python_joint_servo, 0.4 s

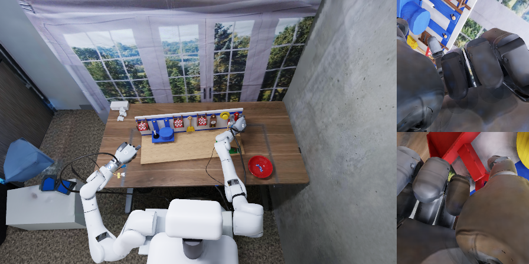R joints -26 3 -15 -74 -19 -47 -38, 772 -275 176, 80 10 -59, -10 99 5, 34, tips -57 -136 243, -54 -177 244, -21 -128 155, -1 -126 152, 16 -134 143. L joints 80 30 -49 -118 67 -58 -3, 447 358 258, 63 11 -77, 74 -37 56, 30, tips -72 153 216, -71 191 216, -33 154 119, -11 157 116, 4 170 108. Camera -157 -15 1381, 55 0 -83, 1 -100 0
right.servo_j([-0.455, 0.050, -0.257, -1.298, -0.326, -0.822, -0.666])
right.gripper.move(0.034)
right.move_thumb(-0.057, -0.136, 0.243)
right.move_index(-0.054, -0.177, 0.244)
right.move_middle(-0.021, -0.128, 0.155)
right.move_ring(-0.001, -0.126, 0.152)
right.move_little(0.016, -0.134, 0.143)
left.servo_j([1.405, 0.530, -0.858, -2.057, 1.168, -1.014, -0.044])
left.gripper.move(0.030)
left.move_thumb(-0.072, 0.153, 0.216)
left.move_index(-0.071, 0.191, 0.216)
left.move_middle(-0.033, 0.154, 0.119)
left.move_ring(-0.011, 0.157, 0.116)
left.move_little(0.004, 0.170, 0.108)

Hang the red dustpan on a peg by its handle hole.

right.servo_j([-0.586, -0.027, -0.301, -1.587, -0.378, -0.956, -0.593])
right.gripper.move(0.037)
left.gripper.move(0.032)
left.move_thumb(-0.072, 0.154, 0.216)
